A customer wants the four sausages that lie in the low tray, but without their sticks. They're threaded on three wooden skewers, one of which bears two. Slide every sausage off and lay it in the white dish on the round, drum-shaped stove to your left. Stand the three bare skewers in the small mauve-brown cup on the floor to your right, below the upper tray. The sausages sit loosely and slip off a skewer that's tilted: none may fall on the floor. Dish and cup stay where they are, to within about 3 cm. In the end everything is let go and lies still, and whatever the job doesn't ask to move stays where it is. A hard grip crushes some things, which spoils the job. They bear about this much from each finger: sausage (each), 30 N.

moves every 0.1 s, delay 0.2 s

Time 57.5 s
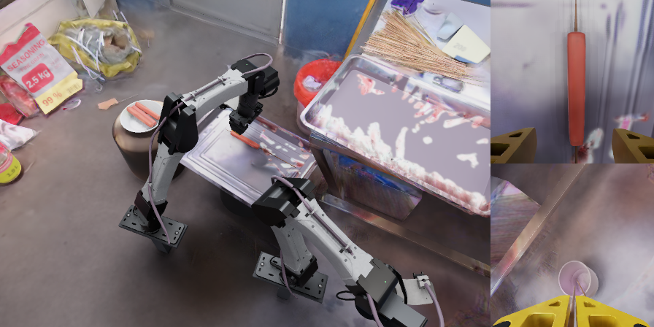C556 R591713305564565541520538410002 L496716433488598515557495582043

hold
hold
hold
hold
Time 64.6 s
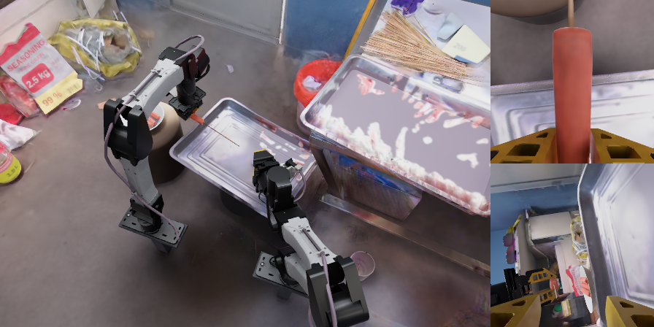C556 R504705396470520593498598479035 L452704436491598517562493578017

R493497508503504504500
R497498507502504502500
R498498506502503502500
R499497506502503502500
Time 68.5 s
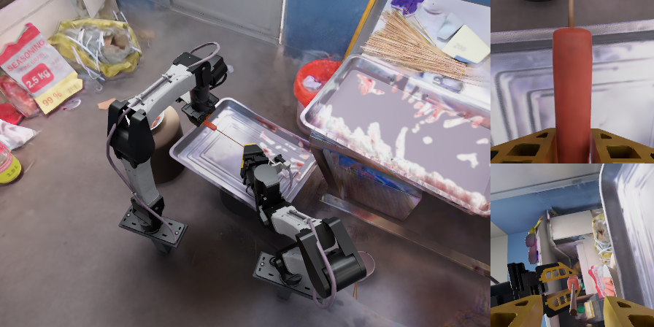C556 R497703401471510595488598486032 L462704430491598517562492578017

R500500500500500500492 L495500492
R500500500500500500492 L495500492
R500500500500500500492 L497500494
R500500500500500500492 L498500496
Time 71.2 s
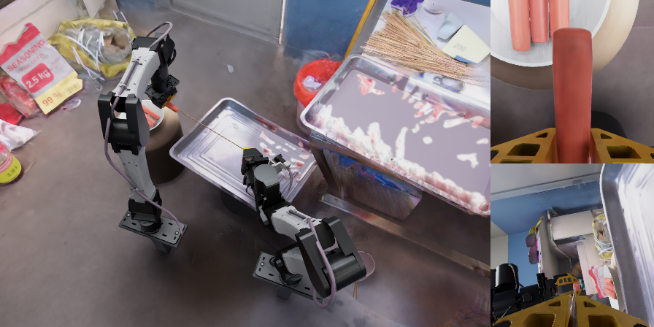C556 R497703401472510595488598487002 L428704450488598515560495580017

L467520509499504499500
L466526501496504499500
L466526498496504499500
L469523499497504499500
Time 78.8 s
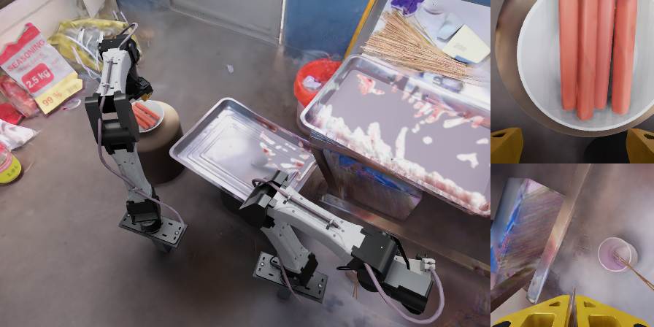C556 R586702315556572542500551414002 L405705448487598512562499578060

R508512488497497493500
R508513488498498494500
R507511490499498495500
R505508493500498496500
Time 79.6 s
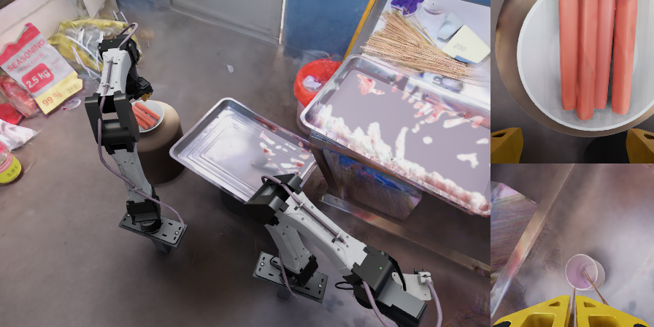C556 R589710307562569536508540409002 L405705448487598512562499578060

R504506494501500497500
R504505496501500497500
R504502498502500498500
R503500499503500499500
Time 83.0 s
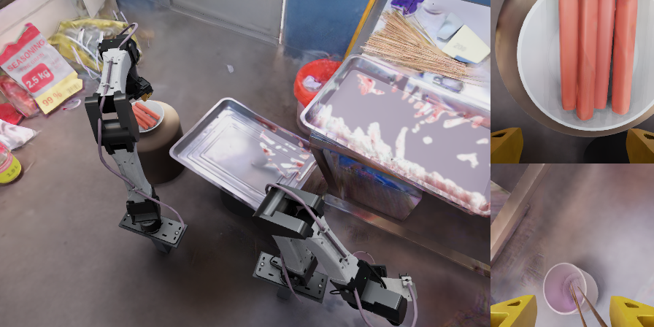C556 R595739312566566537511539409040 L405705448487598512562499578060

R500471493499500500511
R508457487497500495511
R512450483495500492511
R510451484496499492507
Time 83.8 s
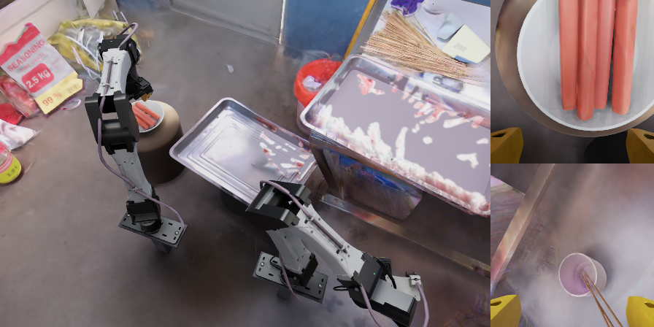C556 R592727311561570538507543410059 L405705448487598512562499578060

R505484495498499494500
R505484495498499494500
R505485495498499494500
R505485495498499495500
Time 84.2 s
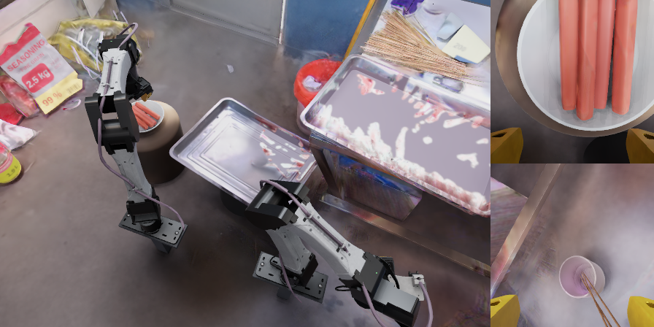C556 R593724310561569538508542410059 L405705448487598512562499578060

R504487497498499496500
R502492498499499497500
R501497499
hold
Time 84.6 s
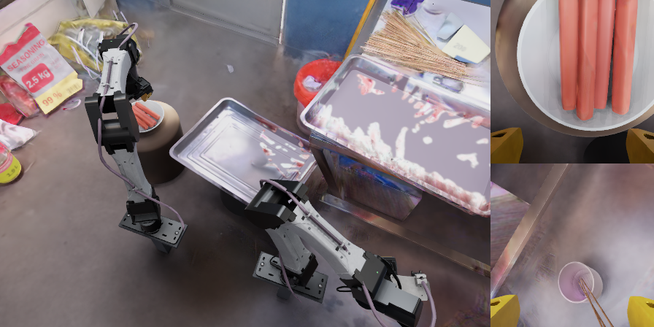C556 R594721309564568537510540409059 L405705448487598512562499578060

hold
hold
hold
hold
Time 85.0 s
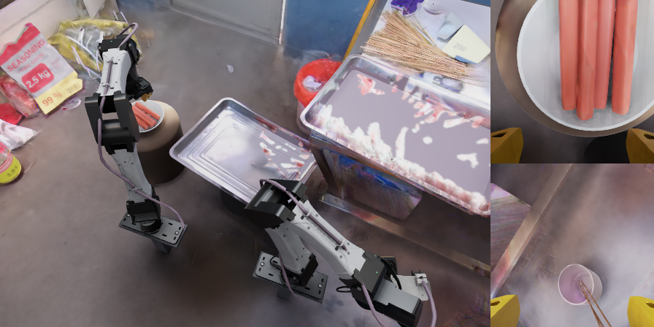C556 R594720309564567537511540409059 L405705448487598512562499578060

hold
hold
hold
hold
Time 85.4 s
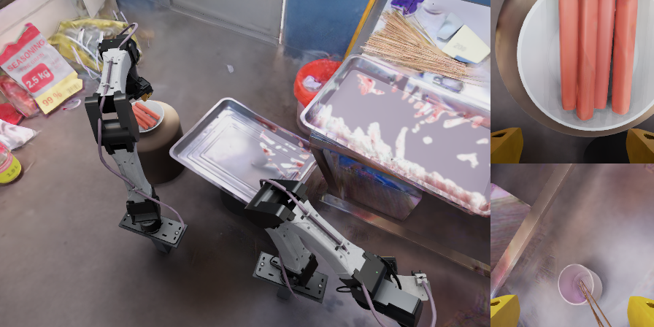C556 R594720309564567537511540409059 L405705448487598512562499578060

hold
hold
hold
hold
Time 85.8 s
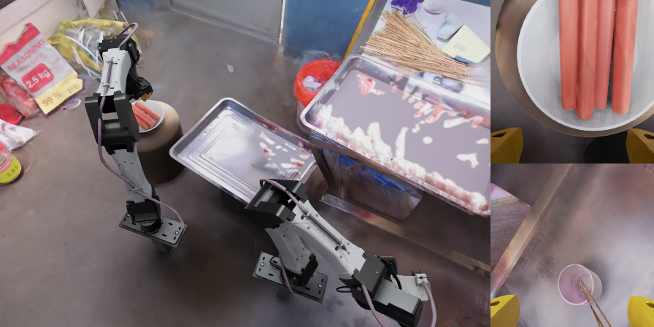C556 R594720309564567537511540409059 L405705448487598512562499578060

done
